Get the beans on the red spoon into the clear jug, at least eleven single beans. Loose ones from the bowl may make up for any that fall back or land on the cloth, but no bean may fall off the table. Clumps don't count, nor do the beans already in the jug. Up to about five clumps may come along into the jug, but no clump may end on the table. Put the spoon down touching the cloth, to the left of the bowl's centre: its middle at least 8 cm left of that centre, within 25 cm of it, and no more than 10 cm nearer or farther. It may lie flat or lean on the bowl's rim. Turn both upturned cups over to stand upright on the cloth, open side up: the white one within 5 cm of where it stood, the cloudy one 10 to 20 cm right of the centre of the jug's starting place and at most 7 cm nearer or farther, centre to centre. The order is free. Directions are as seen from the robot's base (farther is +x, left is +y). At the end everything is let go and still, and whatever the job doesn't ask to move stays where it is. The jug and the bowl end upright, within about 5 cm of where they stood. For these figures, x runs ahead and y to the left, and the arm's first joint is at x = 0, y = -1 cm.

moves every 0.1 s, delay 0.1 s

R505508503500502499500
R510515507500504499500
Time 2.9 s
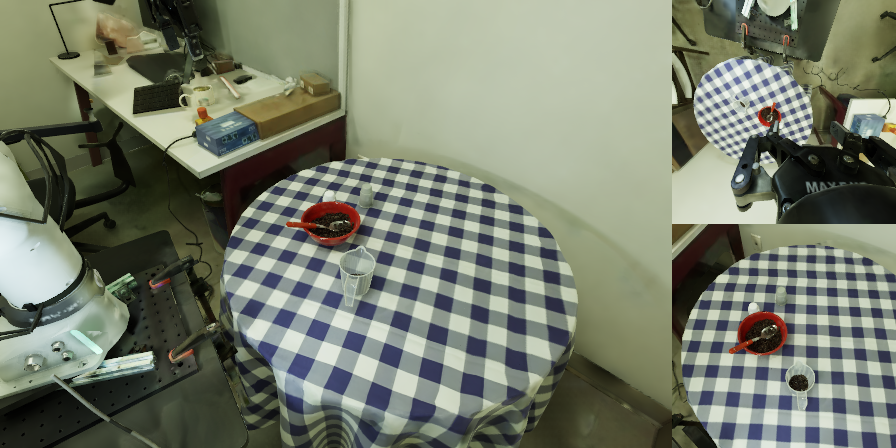C540 R434548422507600505430501572088e357487323

R517527512499509496500
R522536515498514495500
R522534512497514494500
R523535512497517493494
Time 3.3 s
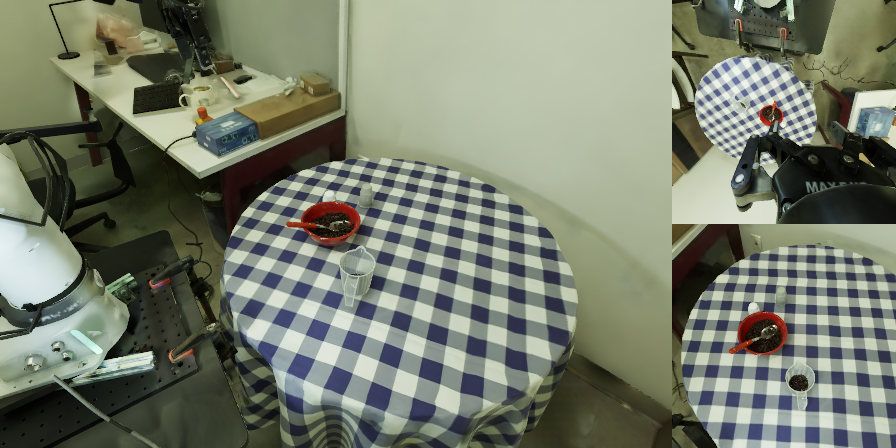C540 R438556426510599504438503578088e359486327

R525535513497521491494
R526536513497524490494
R526538514497525489500
R526538514497525489500
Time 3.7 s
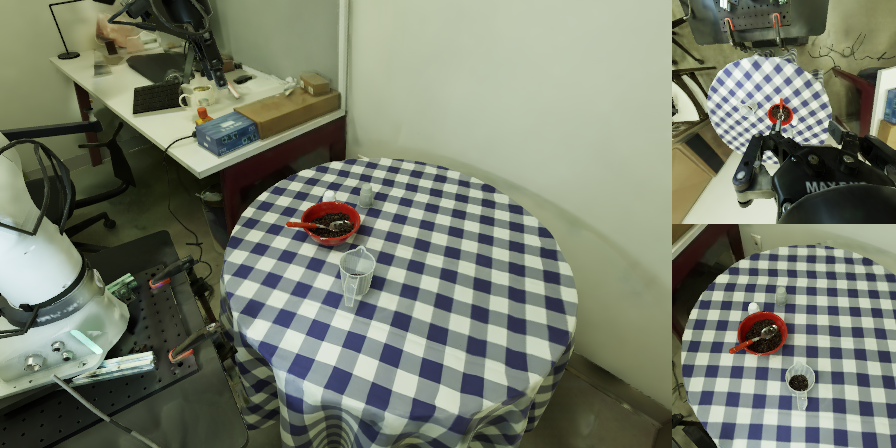C540 R445566431519598498458510590081e363483336

R526538515497526490500
R526538515497526490500
R526537517497526490500
R527536519498526490500
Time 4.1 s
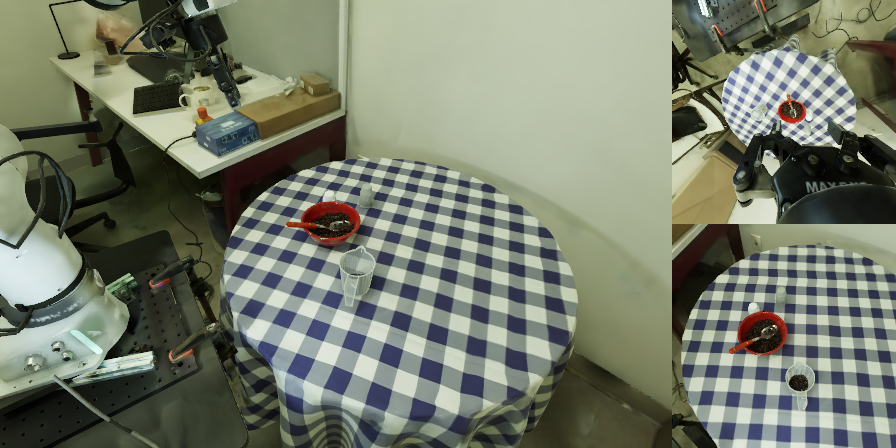C540 R451578434527595488484517597081e370482346

R527535521498526491500
R527536522498526491500
R527536523499526492500
R526537523499526492500
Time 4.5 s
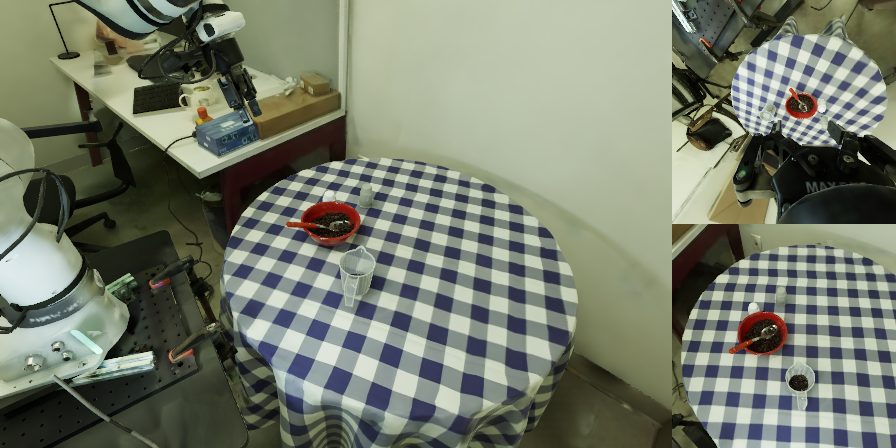C540 R458587438534592479509519598081e381481355

R525537523498526493500
R525537523498527493500
R525538524498527493500
R524539524498527493500
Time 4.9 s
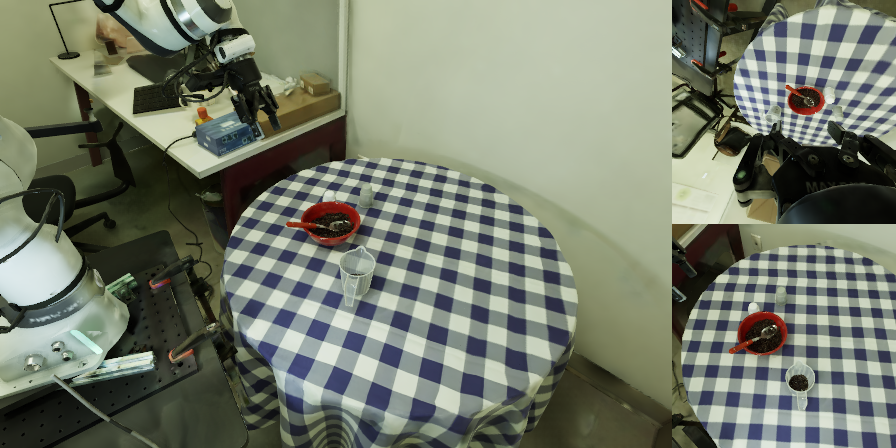C540 R466599443535588467539518590081e405486365

R524539524497527492500
R524539523497527492500
R524539523497527491500
R525538522496527491500
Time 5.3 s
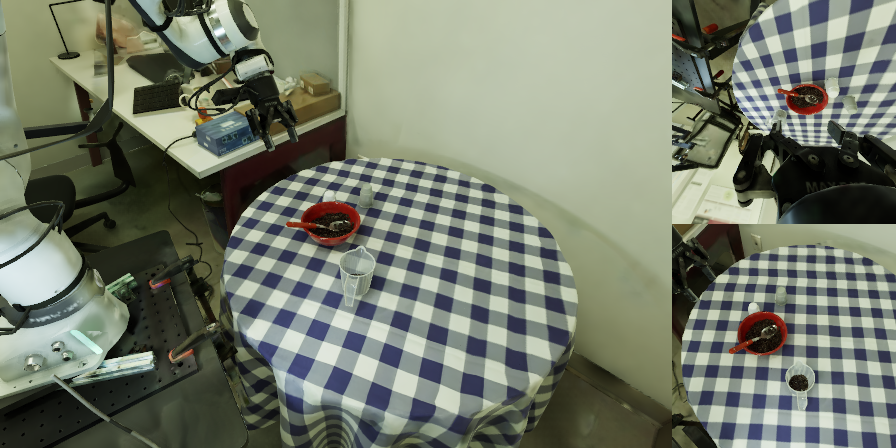C540 R472609448533585458560515578081e420495374

R525538522496527491500
R526538522496526490500
R526538522496526490500
R527538521496526490500
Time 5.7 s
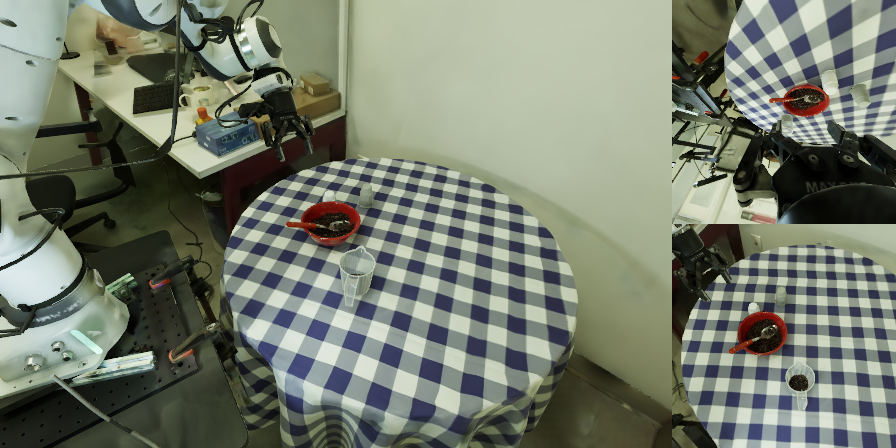C540 R479621453527581447582510556081e430511388

R527538522496526491500
R521529517496519493500
R519529517497516495500
R517526516497514496500
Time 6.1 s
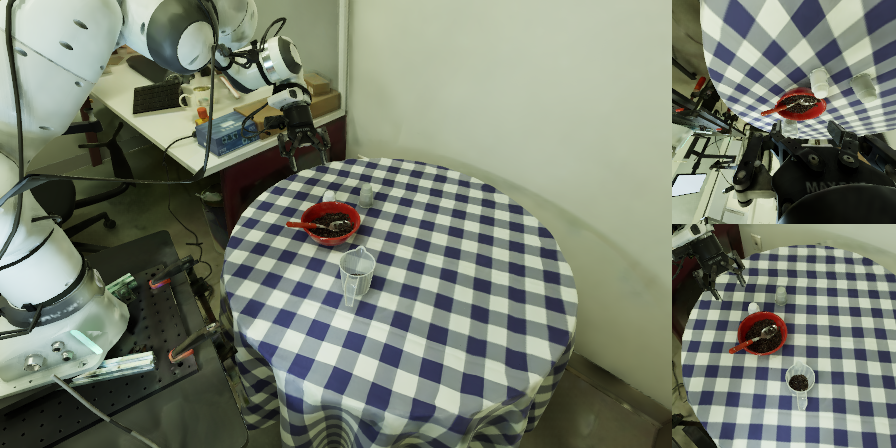C540 R487631458522577440592503538081e433526398

R516524515498512497500
R511518512498509498500
R508516510498507499500
R507514508498506500500
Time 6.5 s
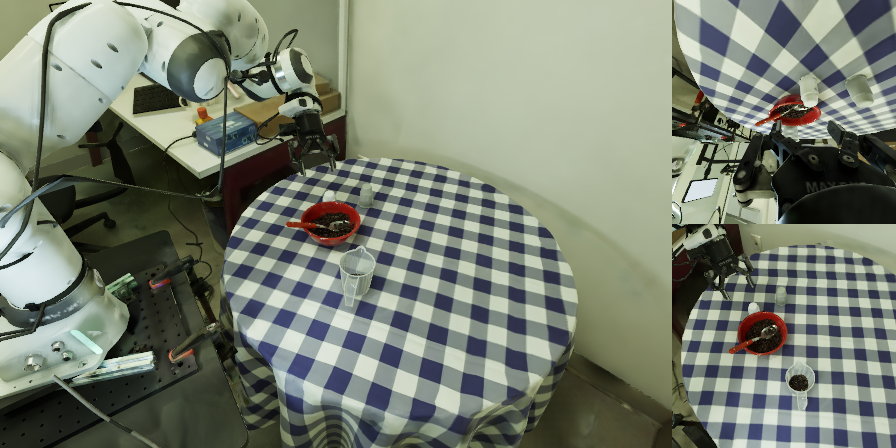C540 R492638461520576438595500530081e434538404

R506512508499505500500
R505511506499504501500e491528514
R504509505499503501500e491526513
R501505504
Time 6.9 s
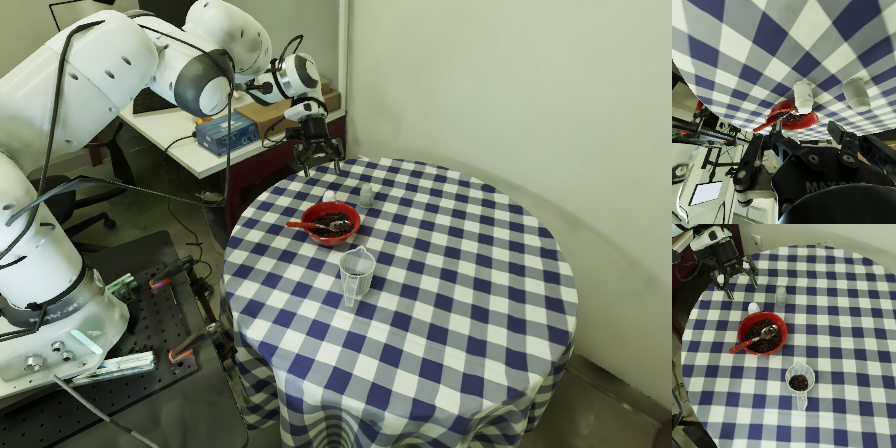C540 R494641463518575437596499526081e433545407

R501505504
R501505503498501502500
R503506502498501503500
R502506501498500503500
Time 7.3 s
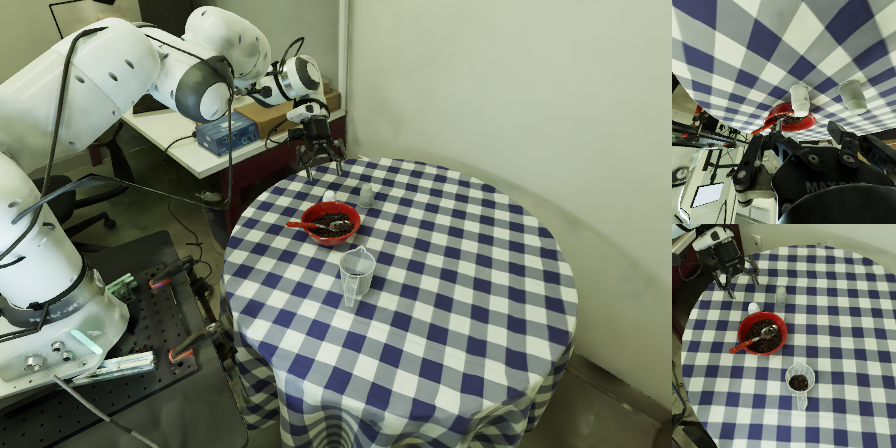C540 R496642464519575437597497525081e432549409

R500505501499500503500
R498503500499500503500
R497501499498500503500
R496499498498500503500
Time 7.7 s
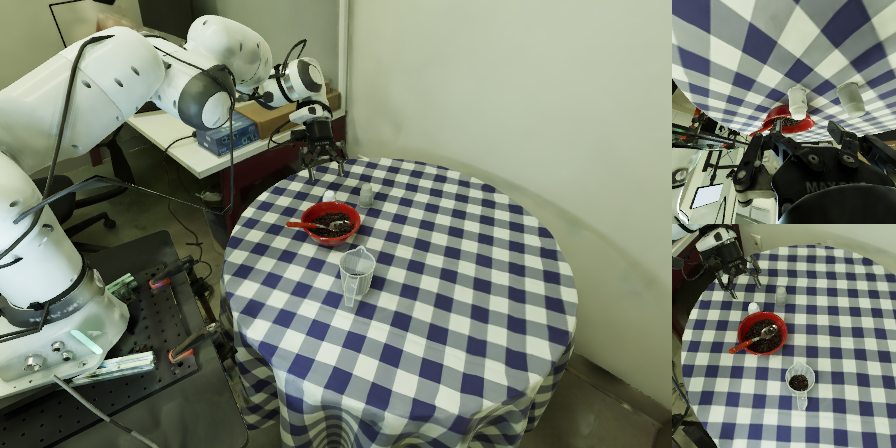C540 R497644465518575437597498525081e432553409

R496500498498500502500
R496500499
R498500499
hold
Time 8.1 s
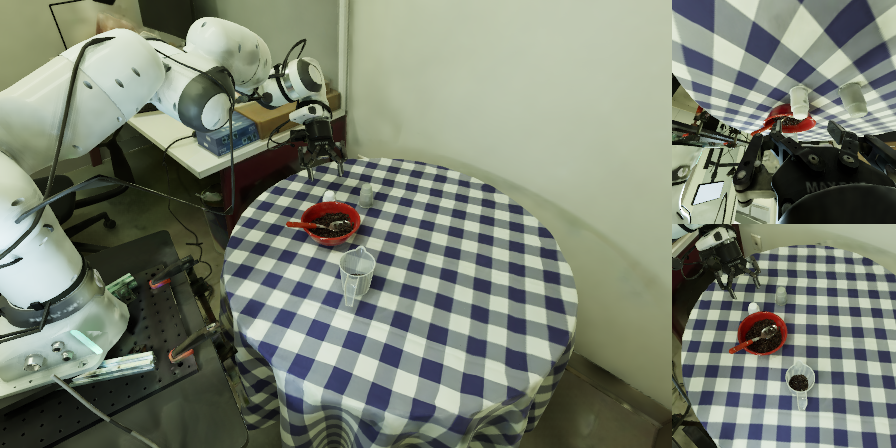C540 R496643465517575436597500525081e431554410

hold
hold
hold
hold
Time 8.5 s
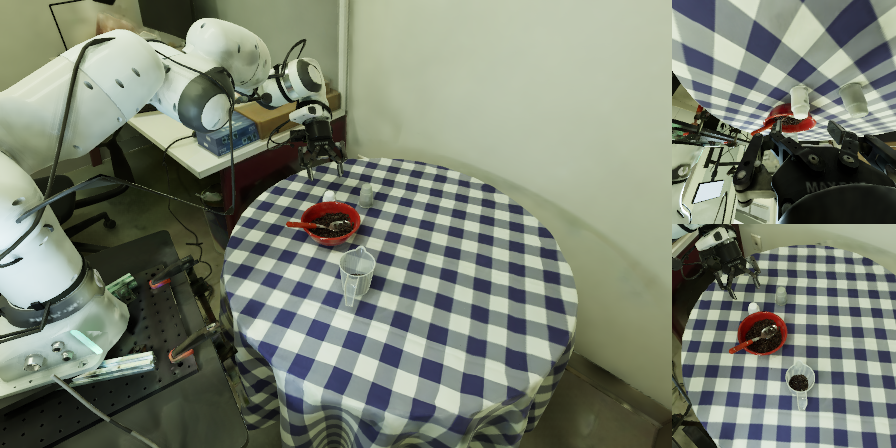C540 R496644464517574435597500525081e431555410

hold
R500510496
R501520492
R503533487
R505543483
R506544481
R506539482
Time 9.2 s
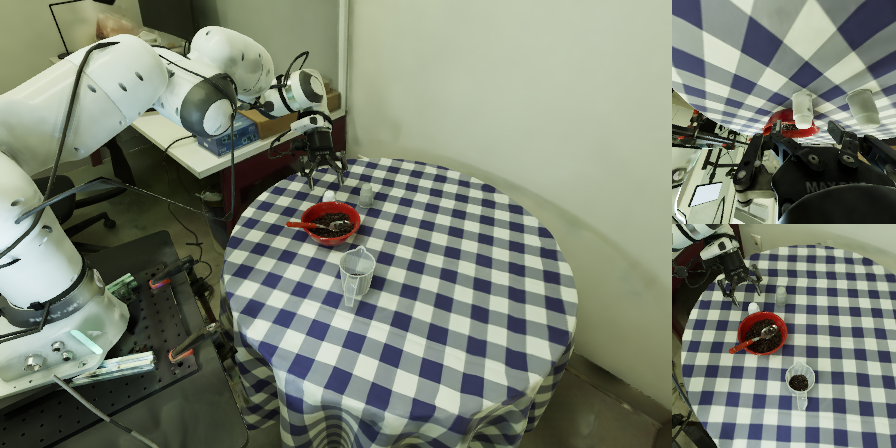C540 R497654460516574434597502525081e432557409

R505531484
R504518491502500498495
R502508496502499498495
R502502500502499498486e498488501
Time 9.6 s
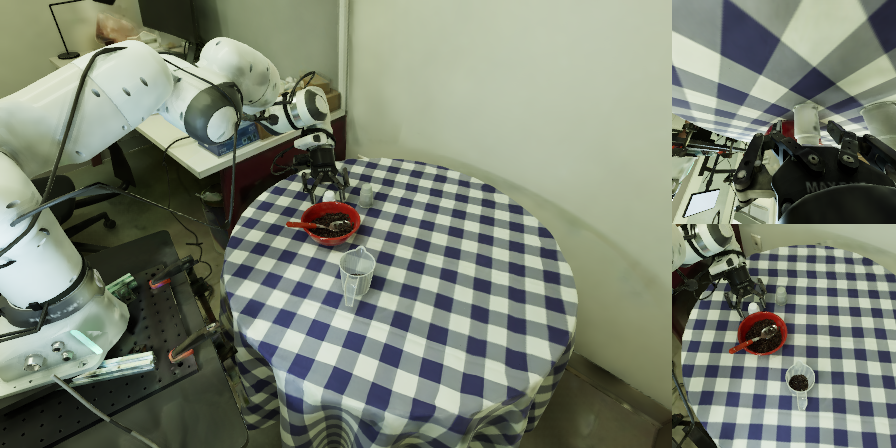C540 R498661456514574435597503524076e434559408

R501500501502499497490e497488502
R500498501501499498482
R498496501501499498490
R497496500500499499460
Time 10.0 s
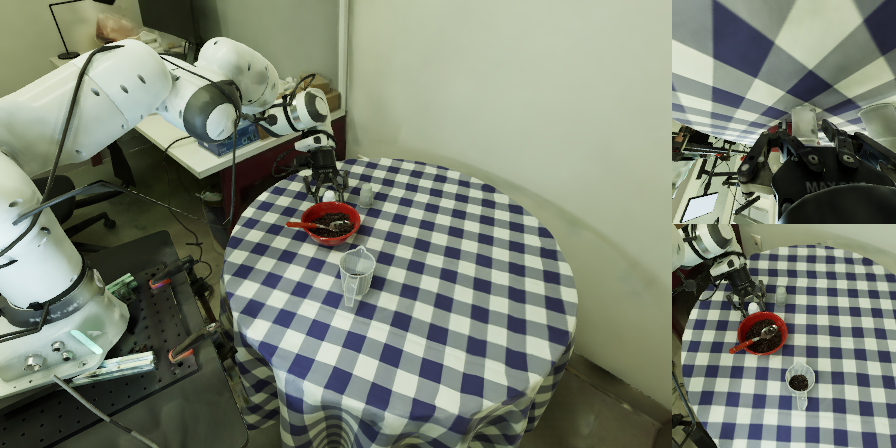C540 R499662457516575435597501525060e434558408

R497498497500500500460
R496501496500500500460
R497503497500500500460
R497503498500500500460
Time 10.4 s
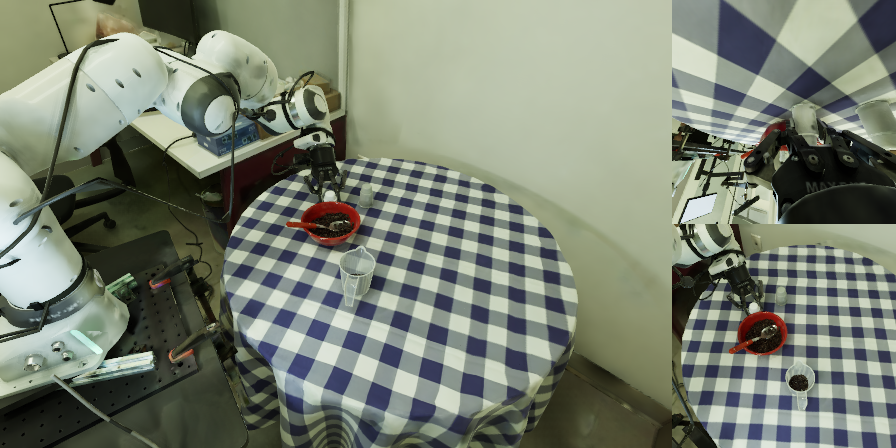C540 R499660457517575436597500526041e434556408

R498503499500501500460
R499503499500501500460
R499503500
R499503500
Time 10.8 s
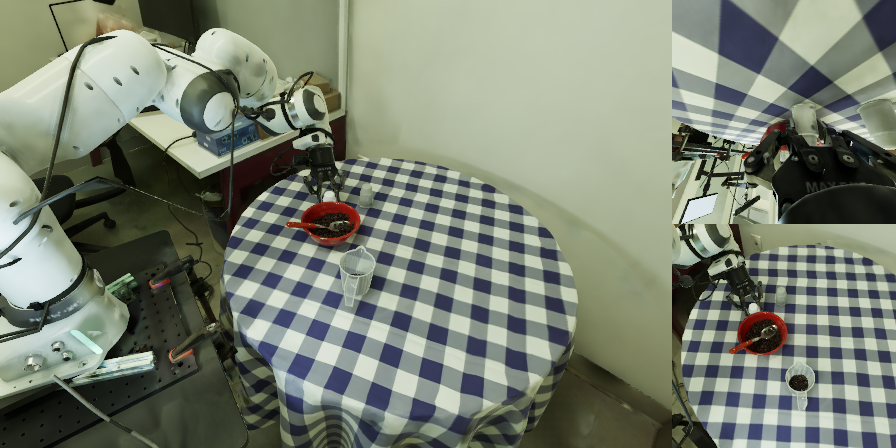C540 R498660457517575436597500525041e434553408

R499503500
R499503500
R498499505502499501490
R497494511505497502490
R495492517512494504490
R494489522518491507490
R493487521522489509490
R492486517524487511490e513436468
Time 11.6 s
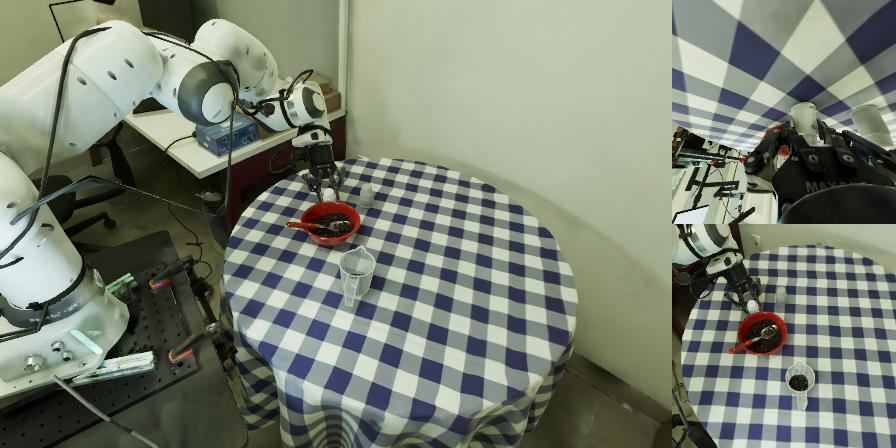C540 R498660463518583448595499530041e436546405

R491486512524486512490e513439465
R489486509523485512490
R488486508523485512490
R488487508523485512490
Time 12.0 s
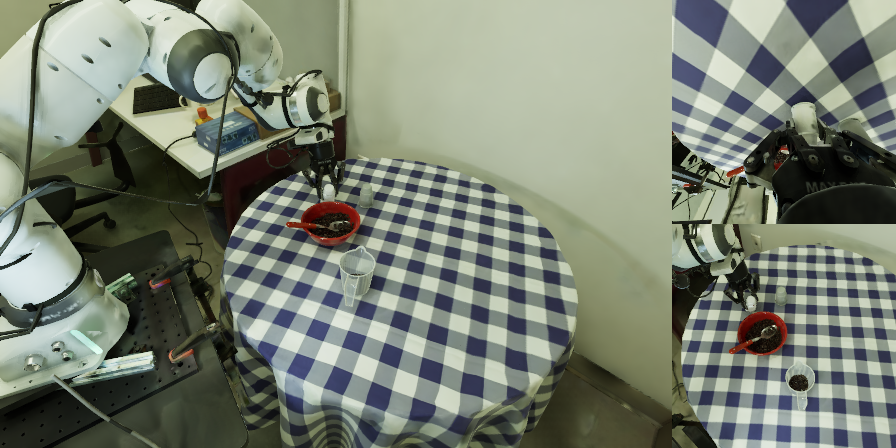C540 R497659467513594469592500539041e440535397

R489487509522485512490
R490487510522484512490
R492487511522484513490
R493488513522484513490
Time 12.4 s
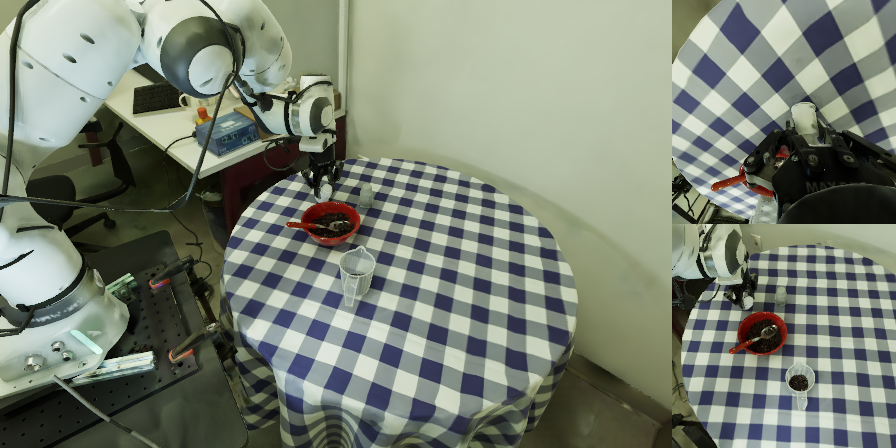C540 R493659470500600496586502551041e446528385

R495488513521484513490
R496489515522485514490
R497492518522485515490
R499495520522485515490
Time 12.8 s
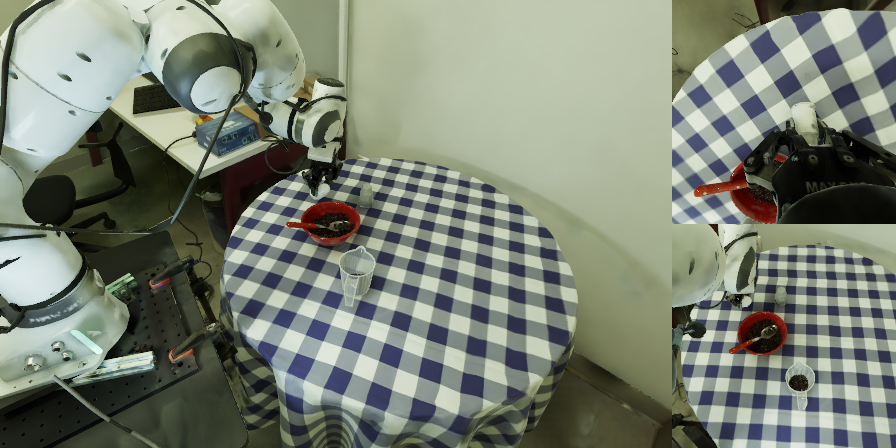C540 R489657471484598514578503562041e453530375

R501498521522486516490
R502499522522486517490
R505499522521486518490
R507499522521487518490e518557488
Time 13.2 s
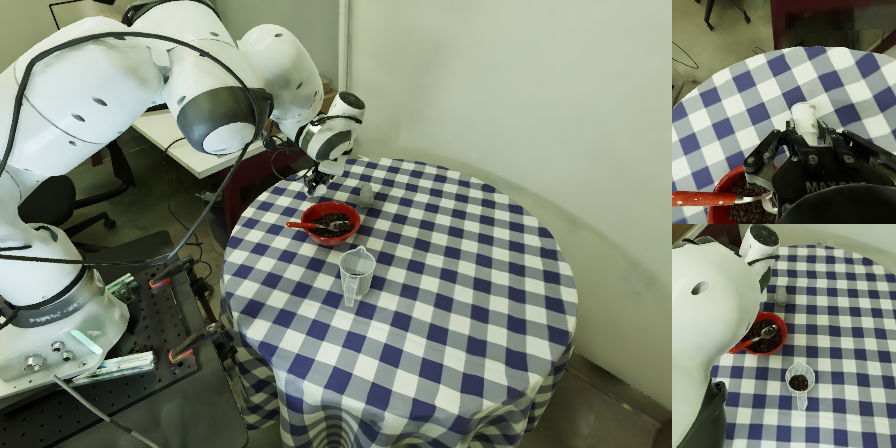C540 R486658473467590528570504571041e459537367

R509501522521487519490e513561496
R509502521520487519490
R510504520517489517490
R512506518515492514490
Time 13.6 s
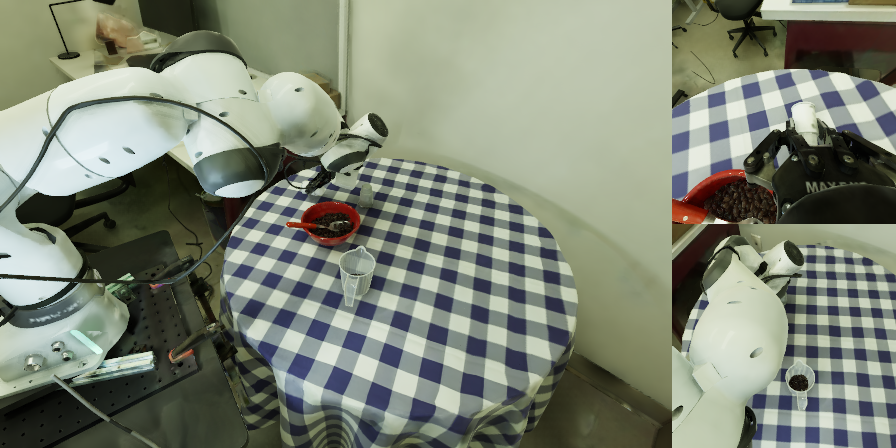C540 R482658478444574537558504581041e463552364

R514508515512494511490
R515506512509495508490
R515507510506497504490
R515507508504498502490
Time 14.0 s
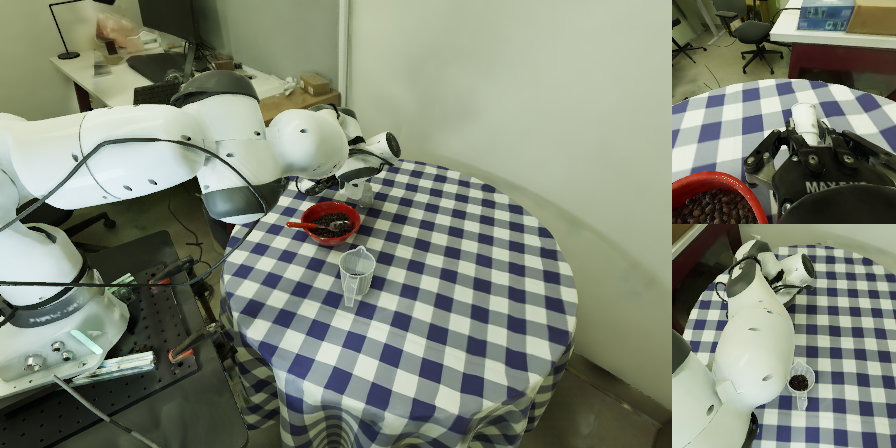C540 R482661481434564540554502584041e463563366

R514507506503498501490e493515519
R514505503503498500490e494509517
R516504500
R516502498
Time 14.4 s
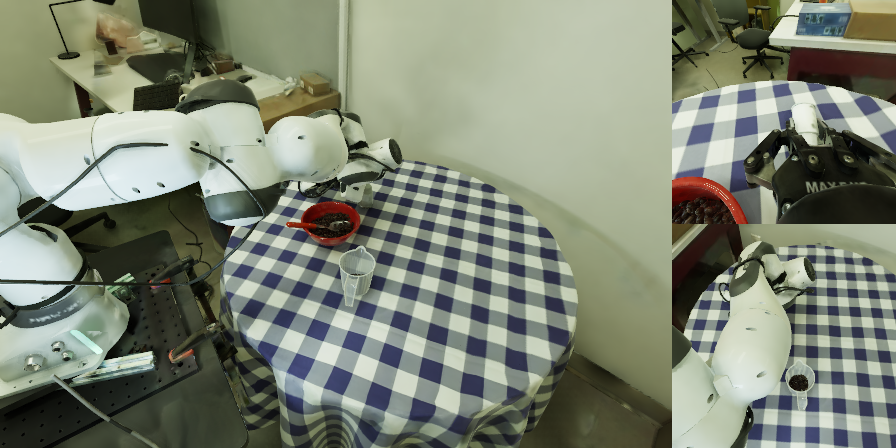C540 R481662483432561542554502584041e462566369

R516501496
R515500496
R515501495
R514501497
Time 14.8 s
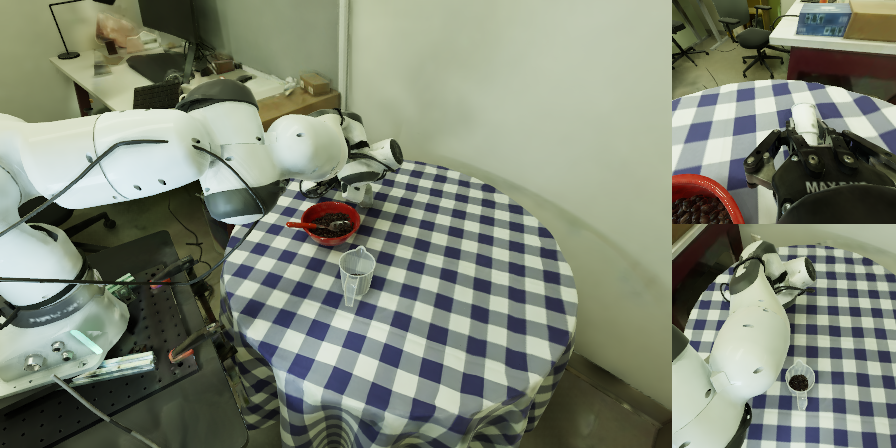C540 R483662483432561541552501585041e462566371

R511501499
R507501500
R503501501
hold
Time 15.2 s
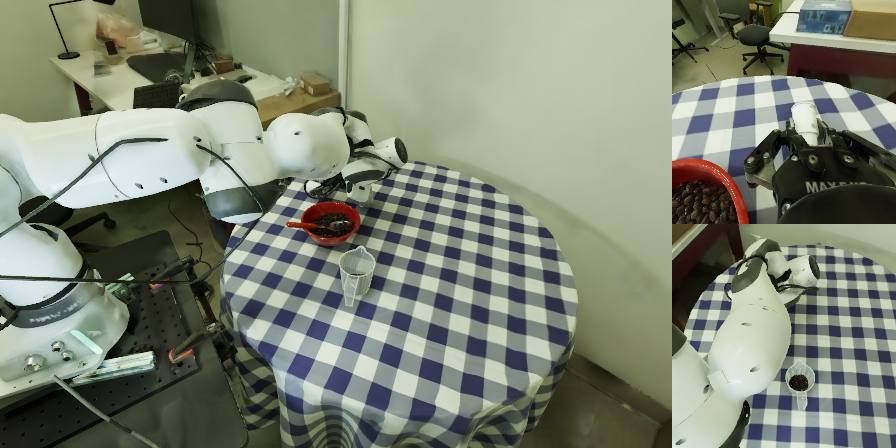C540 R485662482433562541552500585041e461567372

hold
hold
hold
R499501499500501500522
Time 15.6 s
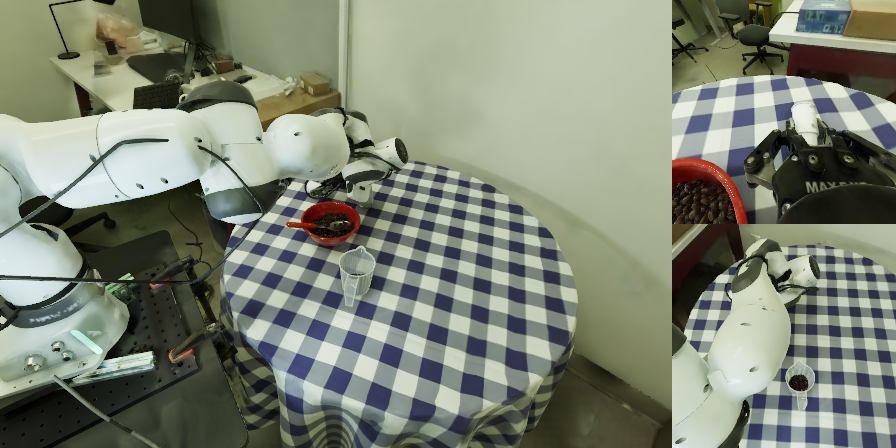C540 R485662482433562541552500585041e461567372

R499501499500501500522
R499501499500501500522
R500500499500501500516
R500499499500501500507
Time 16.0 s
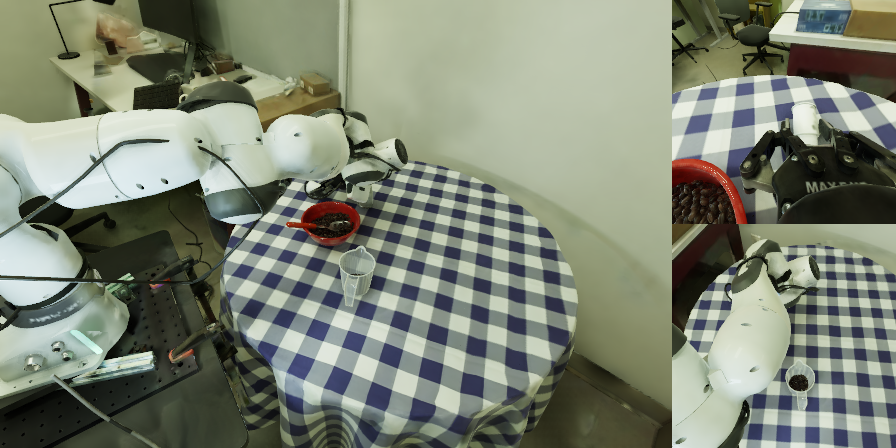C540 R485663482433562541552500585063e461567372

hold
hold
hold
R499498500
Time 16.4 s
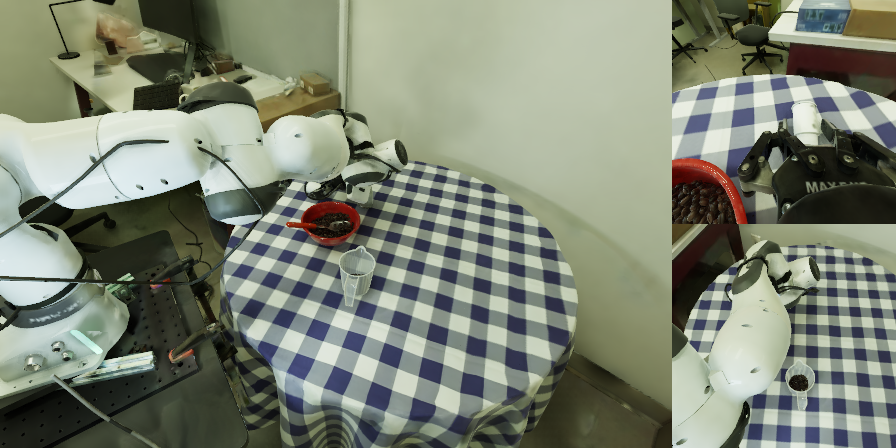C540 R485663482433562541553500585063e461568372

R499497500
R500496501
R500496501
R500492500498500497510
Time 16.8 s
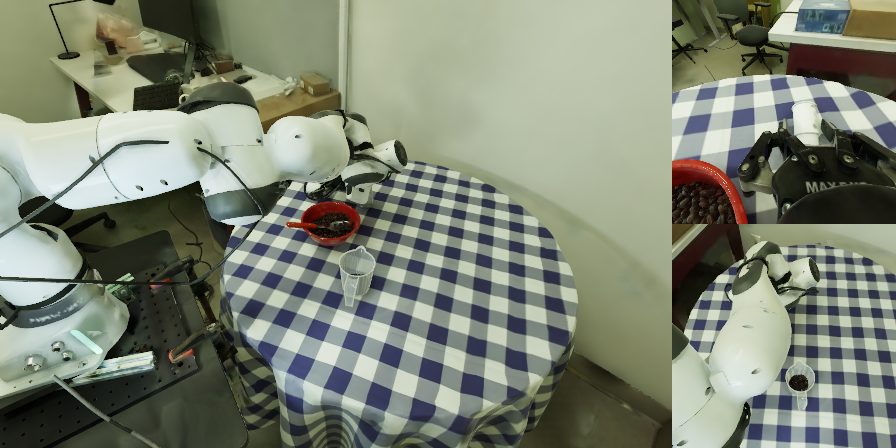C540 R485663482433562542553500585063e461567371

R500488499496500495510
R500486498492499489514
R501487496488499483506
R501490493485499478509
